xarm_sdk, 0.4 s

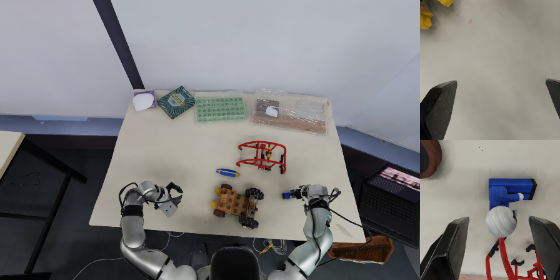R 338 -310 72, 24 6 -97, -18 98 1, 54. L 280 220 115, 5 -40 -92, -65 69 -33, 80. Camera 71 60 1021, 48 2 -88, 4 -100 0
right.set_servo_cartesian([338.3, -310.3, 72.0, 179.3, 14.2, -169.8])
right.set_gripper_position(573)
left.set_servo_cartesian([280.2, 219.5, 114.5, -160.0, -12.6, -141.3])
left.set_gripper_position(842)

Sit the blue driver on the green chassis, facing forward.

right.set_servo_cartesian([342.0, -308.4, 63.8, 179.0, 14.9, -170.2])
right.set_gripper_position(579)
left.set_servo_cartesian([280.3, 219.5, 114.5, -160.0, -12.6, -141.3])
left.set_gripper_position(848)
